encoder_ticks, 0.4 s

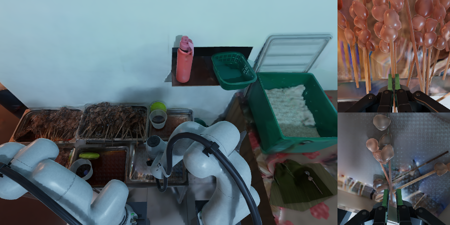R joints 28 20 15 -146 -16 164 38, 303 63 89, -1 0 -100, 38 -92 -1, 16. L joints 60 41 6 -104 -3 144 69, 264 836 77, -4 -2 -100, 0 -100 2, 5. Camera -89 -6 1277, 56 -1 -83, -2 -100 0
2368,2274,2222,389,1863,3913,2480,16,2727,2520,2112,861,2011,3685,2828,5

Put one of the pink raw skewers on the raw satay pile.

2386,2280,2208,407,1850,3905,2507,16,2736,2544,2112,869,2011,3704,2834,0
